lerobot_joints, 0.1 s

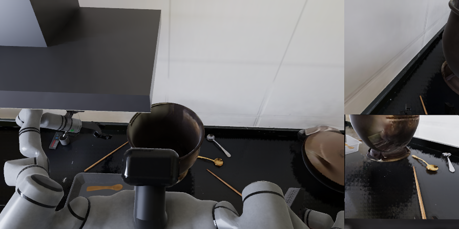R joints -7 92 -59 -40 -88 -91 60, 233 -381 17, 53 59 -61, 74 -67 0, 27. L joints -40 -92 54 43 117 87 -107, 489 256 128, 43 -58 -70, -80 -59 0, 66. Camera -202 -34 930, 71 -1 -70, 2 -100 3
{"right_j1.pos": -7.3, "right_j2.pos": 91.6, "right_j3.pos": -58.8, "right_j4.pos": -40.1, "right_j5.pos": -87.7, "right_j6.pos": -91.2, "right_j7.pos": 59.6, "right_grip.pos": 40, "left_j1.pos": -39.7, "left_j2.pos": -92.3, "left_j3.pos": 53.8, "left_j4.pos": 43.4, "left_j5.pos": 117.2, "left_j6.pos": 86.6, "left_j7.pos": -107.0, "left_grip.pos": 100}

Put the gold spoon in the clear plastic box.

{"right_j1.pos": -7.3, "right_j2.pos": 91.5, "right_j3.pos": -58.8, "right_j4.pos": -40.3, "right_j5.pos": -87.7, "right_j6.pos": -91.3, "right_j7.pos": 59.6, "right_grip.pos": 42, "left_j1.pos": -39.7, "left_j2.pos": -92.3, "left_j3.pos": 53.8, "left_j4.pos": 43.4, "left_j5.pos": 117.2, "left_j6.pos": 86.6, "left_j7.pos": -107.0, "left_grip.pos": 100}
